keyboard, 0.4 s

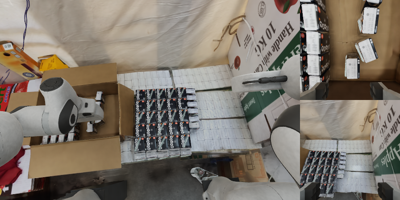R 284 367 208, -1 92 40, 100 -3 9, 78. L -300 727 211, 2 99 -15, 99 0 12, 57. Camera 859, 0 91 41, 100 0 0

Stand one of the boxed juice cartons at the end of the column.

R> a3 r27 s19 i4 L> f14 s2 x1
